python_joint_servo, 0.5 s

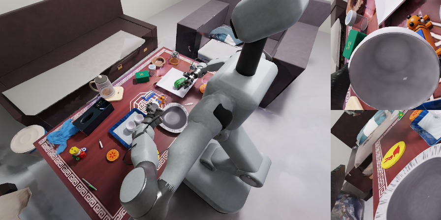R joints -40 32 -26 75 71 -11 -75, 353 -132 189, -1 99 -11, 70 -7 -71, 93. L joints 37 0 38 -121 1 -17 0, 368 159 250, 52 -71 -47, -67 1 -74, 70. Camera -49 535 1035, 36 -43 -83, -76 -65 0
right.servo_j([-0.701, 0.564, -0.456, 1.304, 1.244, -0.191, -1.308])
right.gripper.move(0.093)
left.servo_j([0.640, 0.008, 0.655, -2.121, 0.017, -0.295, -0.001])
left.gripper.move(0.070)

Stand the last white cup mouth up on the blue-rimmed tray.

right.servo_j([-0.592, 0.524, -0.461, 1.260, 1.081, -0.179, -1.328])
right.gripper.move(0.094)
left.servo_j([0.535, 0.007, 0.541, -2.064, -0.141, -0.170, 0.406])
left.gripper.move(0.057)
